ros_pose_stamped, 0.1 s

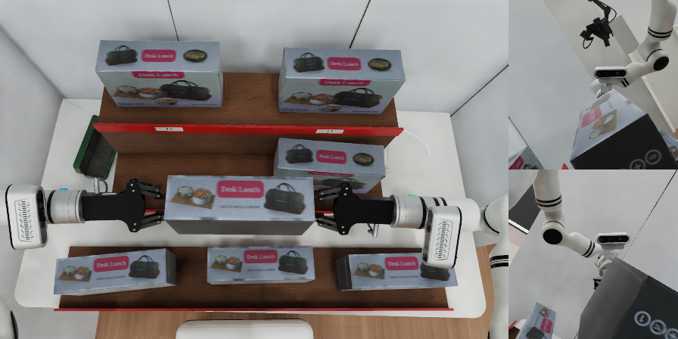R 319 -112 340, 6 99 -9, 85 -1 53, 23. L 321 148 345, 6 -99 -10, -84 1 -54, 23. Camera 161 13 955, 35 -3 -94, 0 -100 3
right_pose: {position: {x: 0.3195, y: -0.1121, z: 0.3399}, orientation: {x: -0.379, y: -0.633, z: -0.600, w: 0.308}}
right_gripper: {position: 0.0229}
left_pose: {position: {x: 0.3215, y: 0.1481, z: 0.3455}, orientation: {x: 0.373, y: -0.640, z: 0.598, w: 0.305}}
left_gripper: {position: 0.0234}

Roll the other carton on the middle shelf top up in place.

right_pose: {position: {x: 0.3023, y: -0.1257, z: 0.3607}, orientation: {x: -0.338, y: -0.620, z: -0.620, w: 0.342}}
right_gripper: {position: 0.0235}
left_pose: {position: {x: 0.3040, y: 0.1245, z: 0.3619}, orientation: {x: 0.338, y: -0.622, z: 0.617, w: 0.344}}
